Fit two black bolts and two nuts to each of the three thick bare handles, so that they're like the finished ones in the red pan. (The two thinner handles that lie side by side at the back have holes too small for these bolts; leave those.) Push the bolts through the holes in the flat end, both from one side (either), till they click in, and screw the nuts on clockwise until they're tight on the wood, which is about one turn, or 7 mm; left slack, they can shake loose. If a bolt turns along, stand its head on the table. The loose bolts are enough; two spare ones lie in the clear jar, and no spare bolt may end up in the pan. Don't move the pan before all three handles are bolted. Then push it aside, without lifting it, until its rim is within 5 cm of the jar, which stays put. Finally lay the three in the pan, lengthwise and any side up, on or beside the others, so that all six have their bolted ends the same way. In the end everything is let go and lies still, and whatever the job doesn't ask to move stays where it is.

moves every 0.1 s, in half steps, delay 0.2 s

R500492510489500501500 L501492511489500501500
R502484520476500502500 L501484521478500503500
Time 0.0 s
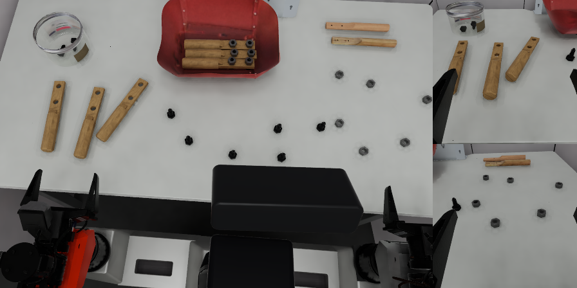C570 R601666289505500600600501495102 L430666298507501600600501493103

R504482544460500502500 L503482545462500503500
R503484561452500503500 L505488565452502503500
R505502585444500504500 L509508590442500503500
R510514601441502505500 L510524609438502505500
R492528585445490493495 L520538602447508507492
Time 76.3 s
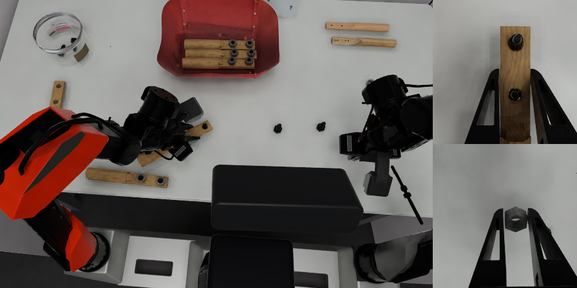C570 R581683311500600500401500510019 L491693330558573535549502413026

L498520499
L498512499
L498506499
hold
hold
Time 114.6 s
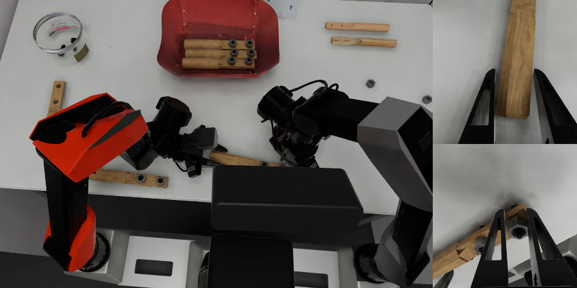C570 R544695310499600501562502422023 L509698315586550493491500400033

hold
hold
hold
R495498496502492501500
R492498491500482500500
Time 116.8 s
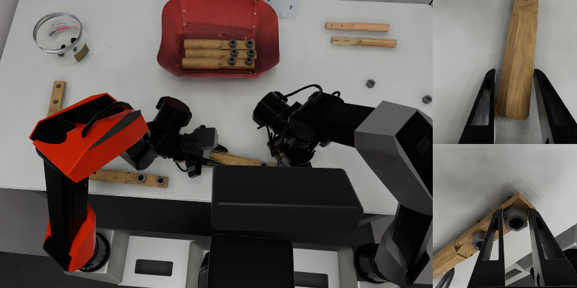C570 R542695306499600500544500410021 L509698315586550493491500400033

R501500506502510501507
R501500506
R501500506
R501500506
R501500506
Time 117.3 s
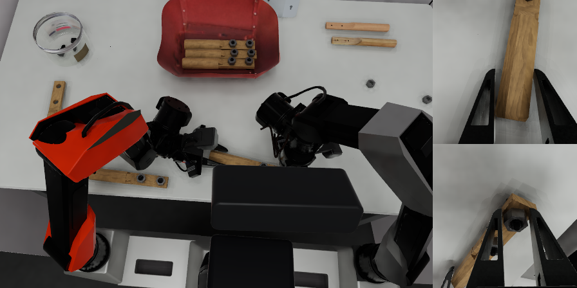C570 R542695306499600500528500404021 L509698315586550493491500400033

R501500506
R499500504
hold
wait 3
R500500500501500498514 L502500501500500500468
R500500500501500498509 L502500501500500500468
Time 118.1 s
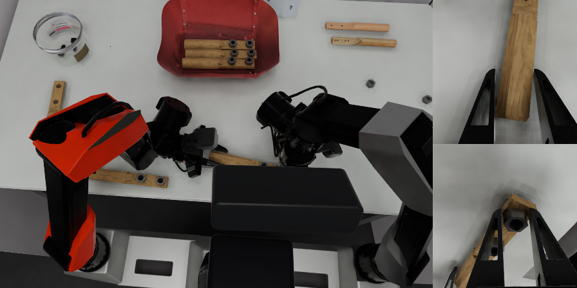C570 R542695307499600500527501404021 L509698315586550492491500400033

R499500494 L501500506503498500472
R502500494 L501500506503498500474
R502500494 L499500504502498501474
R502500494 L499500504502498501474
R512474501498496499500 L499500504
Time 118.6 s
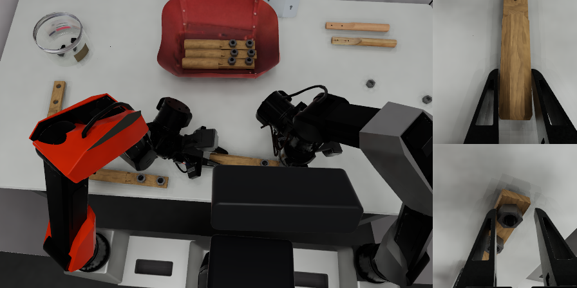C570 R542695308499600502526502404031 L509697314586550491490500401027

R521448506498492499500
R565448530501480498500 L496502505
R608460550503470500500 L498502503
R626480570507470501500 L487480497
R627490571507470501500 L475460496
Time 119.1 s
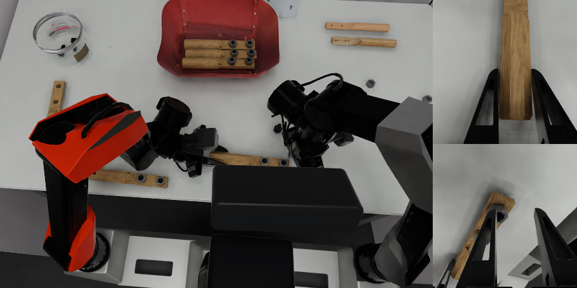C570 R553688311500600499544499410031 L509697315586550493492501400027

R628496566506472499500 L433458501
R628498566505472496500 L401460504502504494490
R630498568505470496500 L382472512502500494490
R630500568504470495500 L379480513
R631502566504472495500 L382486512501496496490
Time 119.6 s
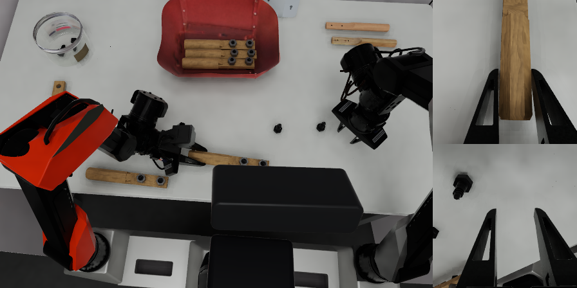C570 R584686327500600503572503431031 L490694314585552489488499401027

R630502568502470497500 L382486515501494496490
R631504566502470497500 L379490515497494498490
R633506567502470494500 L378494514494494498490
R633508567502470494500 L379500515492492497490
R631510569502468494500 L379504513491492495490
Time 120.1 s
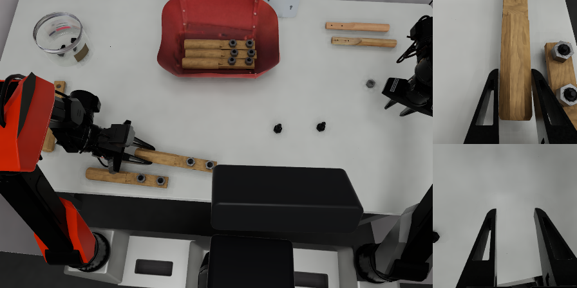C570 R615685342501600506591501458031 L460691315584552488485503401027

R614520558501474496500 L397512512491492495490
R598530550500478497500 L419516510494492495490
R560538531500486497500 L452524506496496495490
R531546519 L474528505496496495490
R509530505 L493524502
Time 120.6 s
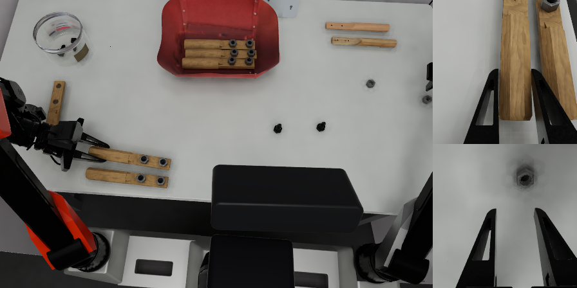C570 R640687355503600508598499480031 L437694317585552489487501401027

R505508504 L500518503
R505500504 L503508502
R505500504 L503502502
R504500505
R502498504
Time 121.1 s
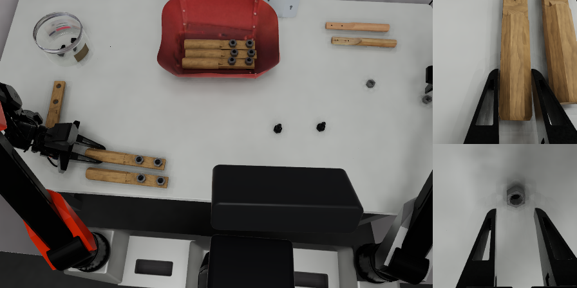C570 R640691355502600507598499480031 L436697317586551489487499401027

hold
R503498502
hold
hold
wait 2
R501520498493496502500 L500502500500500500516
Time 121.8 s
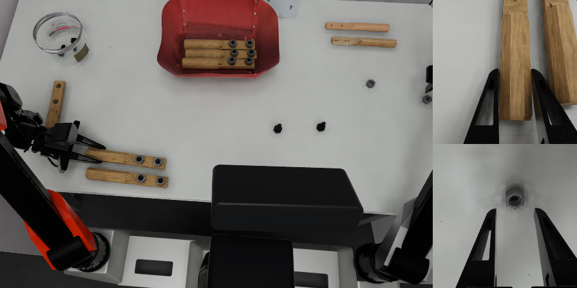C570 R641691355503600507598498480031 L436697317586550489488499401027

R501538498489492504500 L500502500500500500516
R500550497488494506500 L500500500500500500512
R498548496488496506500
R497532498492498504500 L500484500
R498522499 L500470500
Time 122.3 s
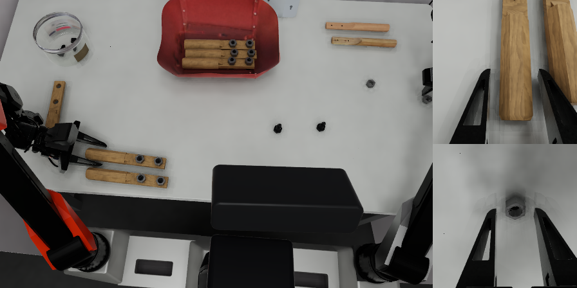C570 R641697356501600502599499485031 L436698317586550489488499401041

R498512499 L487456513497490508500
R500504497 L475450529496480515500
R498502499500500500470 L463460542496462525500
R498502499500500500470 L455470549491448531500
R497502498499500502483 L451478553496442532500
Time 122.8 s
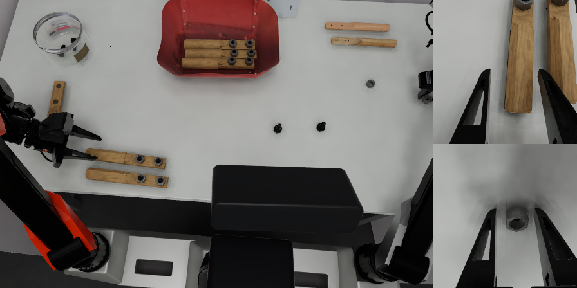C570 R641700356500600501599500485019 L433690321583555497503490401041

R498500496499500502483 L451482553497442530500
R498480499503498500482 L451484550499440527500
R498462499505496496490 L452484549500440523500
R482444484501454498490 L452484549502438520500
R468432470499414502490 L454484550504436518500
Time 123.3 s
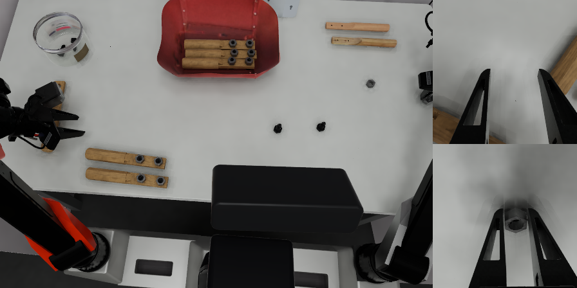C570 R641698355500600501599500486019 L421689335560574532558488419041

R447444454499402502490 L456484550507438513500
R439458445503402500490 L459486549510440510500
R430470433503404500490 L458492548511438509505
R431472432503404500490 L459496549515438507505
R433476433503402500490 L469504540515448504500
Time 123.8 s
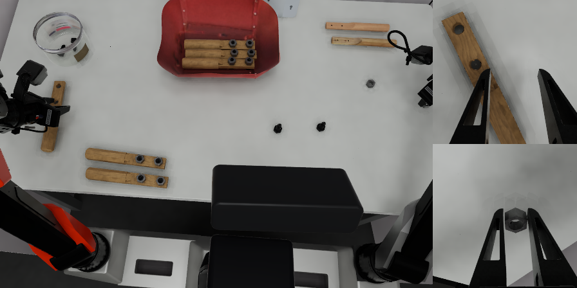C570 R630690345500600499574501568019 L408687349523577560594497467043

R433480436503402500490 L481512531513460503500
R433482436504402501490 L492518517507478501500
R433482436504402501490 L501522506501492498500
R435482434503404500490 L499516502
R433484436502402501490 L499508502
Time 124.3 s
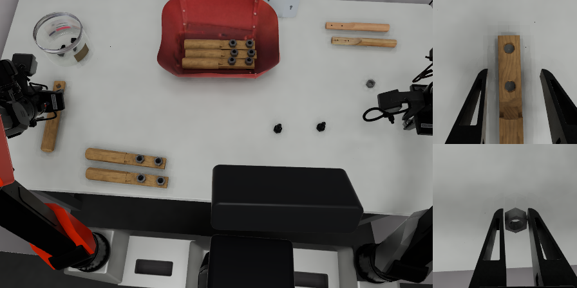C570 R614687329501600499489501599019 L403689356502570571600500497046

R435486437503402502490
R437488438503402502490
R445488447503418500490
R453490456503432500490
R466492469502452501490
